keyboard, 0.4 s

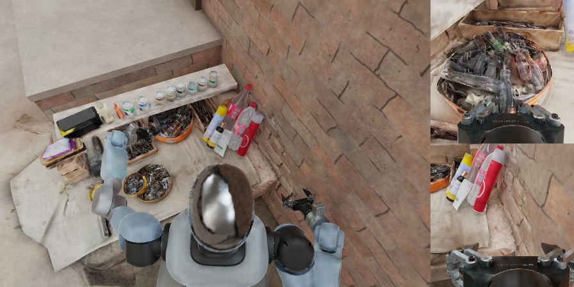R 376 1139 419, -17 59 79, 97 -3 23, 104. L -310 1287 827, 48 65 59, 69 13 -72, 22. Camera 1375, 2 86 51, 100 -2 0

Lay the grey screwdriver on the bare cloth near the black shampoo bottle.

L> d1 r19 s10 k1 q5 x22
